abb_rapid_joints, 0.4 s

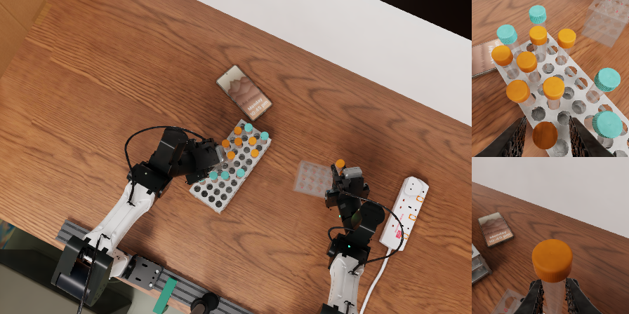R joints 1 98 48 28 -33 -14, 459 -148 174, 77 56 -31, 59 -81 2, 15. L joints -5 80 46 -14 30 30, 352 141 152, 55 -52 -66, -70 -71 -3, 32. Camera 159 -11 1470, 16 8 -98, 44 -90 0
T_ROB_R: MoveAbsJ [1.2,98.2,48.1,28.3,-33.1,-13.6], vmax, fine, tool0;
T_ROB_R: g_MoveTo 14.5;
T_ROB_L: MoveAbsJ [-5.2,80.5,45.8,-13.6,29.8,30.2], vmax, fine, tool0;
T_ROB_L: g_MoveTo 32.4;

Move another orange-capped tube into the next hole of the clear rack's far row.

T_ROB_R: MoveAbsJ [0.5,99.1,47.9,27.8,-33.3,-13.4], vmax, fine, tool0;
T_ROB_R: g_MoveTo 9.4;
T_ROB_L: MoveAbsJ [-5.1,79.7,45.5,-13.4,29.7,30.1], vmax, fine, tool0;
